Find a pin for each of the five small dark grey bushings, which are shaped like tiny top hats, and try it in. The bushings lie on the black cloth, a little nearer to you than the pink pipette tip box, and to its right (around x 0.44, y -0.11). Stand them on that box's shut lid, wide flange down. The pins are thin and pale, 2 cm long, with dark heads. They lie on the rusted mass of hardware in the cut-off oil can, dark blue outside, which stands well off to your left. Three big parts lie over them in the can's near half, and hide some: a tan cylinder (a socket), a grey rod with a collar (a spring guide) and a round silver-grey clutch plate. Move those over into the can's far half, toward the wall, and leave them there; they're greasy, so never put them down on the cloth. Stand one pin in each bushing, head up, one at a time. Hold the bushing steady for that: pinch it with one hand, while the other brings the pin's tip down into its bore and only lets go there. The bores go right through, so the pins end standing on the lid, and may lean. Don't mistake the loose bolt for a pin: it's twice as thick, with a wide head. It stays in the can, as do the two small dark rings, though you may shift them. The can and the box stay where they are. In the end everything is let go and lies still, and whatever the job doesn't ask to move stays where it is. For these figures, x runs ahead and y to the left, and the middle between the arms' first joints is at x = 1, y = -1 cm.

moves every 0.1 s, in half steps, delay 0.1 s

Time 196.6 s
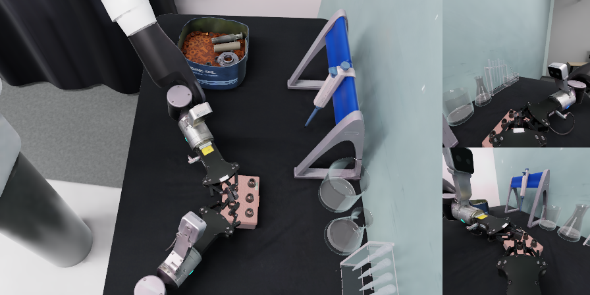C561 R511704327561511578579500438015e423645239 L511698324549516415413500450003e441636426

L498508498
L498510498
L500510498
L500506496
hold
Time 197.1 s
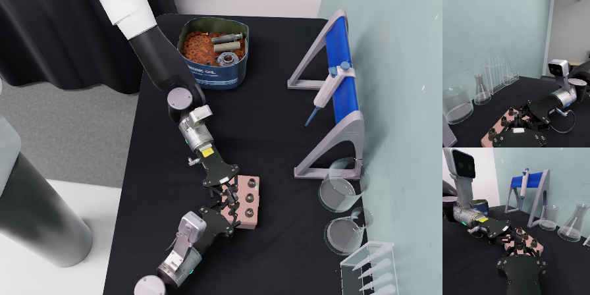C561 R511704327561511578579500439015e423645239 L511700323549516414413500450003e441637425

hold
hold
L498498498498500500514
L498500498500500500508
L500500500500500500505
hold
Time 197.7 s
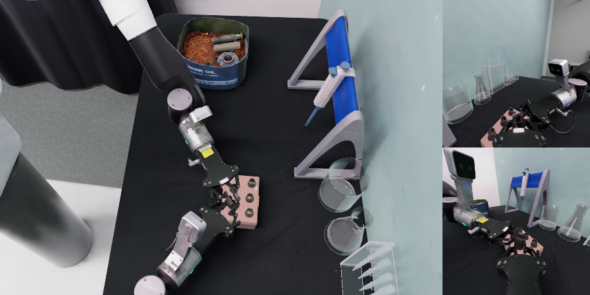C561 R511704327561511578579500439015e423645239 L511700323549516414413500450011e441637425

hold
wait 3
R500500500500500500509 L493478512
R500498500 L486456523502500500500
R500498500500500500514 L479442547516500507500
R500498498500500500508 L470436562525500514500
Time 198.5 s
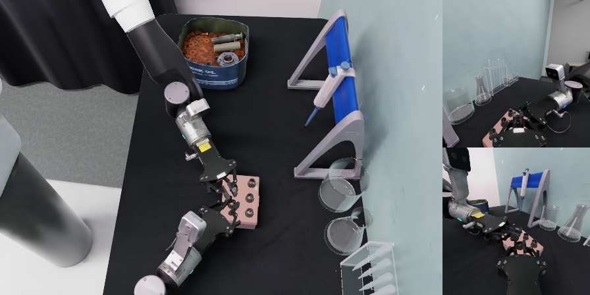C561 R511704327561511578579500439017e423644239 L508696326549518415413499450010e439633430

R495492490 L467424572529500514500
R489482483 L463424572529500516500
R480458471498500502500 L479448543518498507500
R473438462496500504500 L495474514
R462434445483500513500
